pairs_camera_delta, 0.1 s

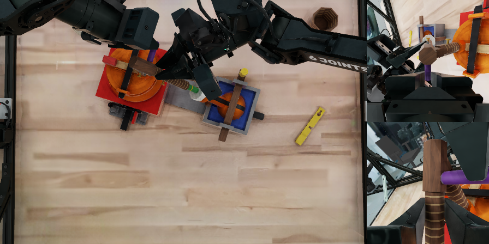R -42 -95 662, -88 42 21, -26 -81 52, 18. L -60 -139 638, 69 23 68, -65 -21 73, 10. Camera 865, -1 -4 -100

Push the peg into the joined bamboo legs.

R: position x=+0 y=+0 z=+0 rotation rx=+0.0 ry=-0.1 rz=-0.1 grip=-18 | L: position x=-1 y=+3 z=+0 rotation rx=+0.0 ry=-0.2 rz=+0.1 grip=-10
